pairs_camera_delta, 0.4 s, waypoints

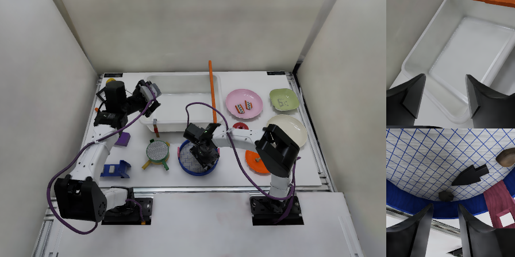R 65 160 983, -6 45 89, 79 -52 32, 35. L -153 -122 876, 66 -42 62, 56 83 -3, 57. Camera 959, 0 -52 -85

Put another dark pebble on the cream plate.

R: position x=-4 y=+7 z=+19 rotation rx=+0.5 ry=-0.6 rz=+0.5 grip=+1 | L: position x=+0 y=+0 z=+0
